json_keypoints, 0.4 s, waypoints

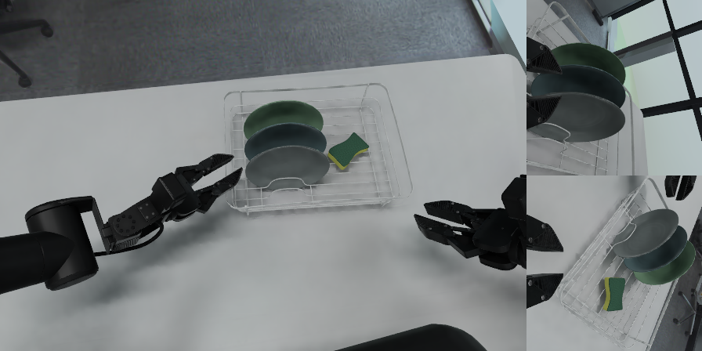R 313 -286 191, 58 40 -71, 57 -82 0, 27. L 477 60 157, 53 -79 -30, -85 -46 -27, 27. Camera 153 44 819, 41 -6 -91, -15 -99 0
{"right": {"points": [243.6, -333.7, 275.9, 299.6, -266.2, 190.6, 326.4, -304.8, 190.7]}, "left": {"points": [414.4, 155.6, 193.5, 457.4, 49.4, 150.7, 497.5, 71.1, 163.3]}}

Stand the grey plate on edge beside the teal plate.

{"right": {"points": [243.7, -333.8, 275.8, 299.4, -265.9, 190.6, 326.8, -305.2, 190.7]}, "left": {"points": [396.3, 197.6, 217.8, 439.7, 91.3, 175.3, 480.3, 113.7, 188.2]}}
